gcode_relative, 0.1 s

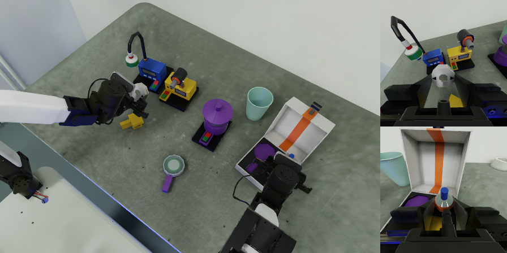R 517 -291 47, 89 3 -45, 3 -100 -1, 42. L 411 205 118, 85 14 -51, 2 -97 -24, 52. Camera 80 -241 821, 40 29 -87, 59 -81 0

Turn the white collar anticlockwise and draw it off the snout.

T1 G91 G1 X0.0 Y0.0 Z0.0 A0.0 B0.0 C0.0 S30.9
T2 G91 G1 X-13.0 Y20.7 Z-10.8 A-1.6 B9.3 C1.6 S41.2
